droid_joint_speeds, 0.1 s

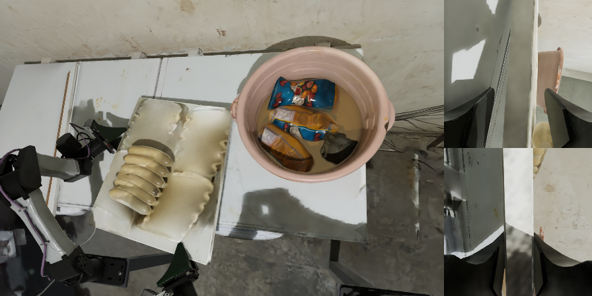R joints 99 145 80 48 63 -69, 85 125 116, 82 56 -13, 16 -1 99, 29. L joints 24 146 63 53 60 -65, 462 424 42, 74 -62 -25, 21 -14 97, 62. Camera 147 -196 928, 28 26 -93, 8 -97 -24

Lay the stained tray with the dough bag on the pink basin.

[0.00, 0.00, 0.00, 0.00, 0.00, 0.00, 1.00, -0.08, 0.06, -0.01, 0.18, -0.07, -0.11, 0.29]
